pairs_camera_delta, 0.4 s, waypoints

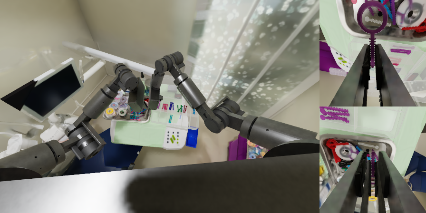R -53 -10 811, -20 52 83, -3 85 -53, 15. L -86 1 828, 27 52 81, 3 -84 53, 6. Base. Head -5 58. Camera 816, -1 -53 -85

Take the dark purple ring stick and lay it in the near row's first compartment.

R: position x=-1 y=+1 z=+1 rotation rx=+0.0 ry=-0.1 rz=-0.2 grip=+1 | L: position x=+0 y=-2 z=-1 rotation rx=+0.0 ry=-0.1 rz=-0.4 grip=-3 | base forward=+0 left=+0 turn_left=+0.0 | head pan=+0.1 tilt=-0.2
